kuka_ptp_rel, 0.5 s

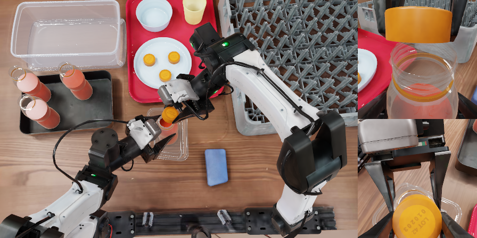R joints 29 110 94 -73 -49 -87, 263 38 186, -35 67 -65, 90 44 -2, 38. L joints -22 69 7 41 33 13, 245 62 123, 55 -79 -27, -82 -57 -1, 59. Camera 24 31 890, 30 -1 -95, -3 -100 0

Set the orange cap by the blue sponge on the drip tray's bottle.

R: PTP_REL {A1 0.75, A2 2.17, A3 -0.11, A4 -1.29, A5 -0.15, A6 0.07}
R: GRIP(33.9)
L: PTP_REL {A1 -0.23, A2 0.13, A3 0.01, A4 0.15, A5 -0.21, A6 -0.12}
L: GRIP(48.0)
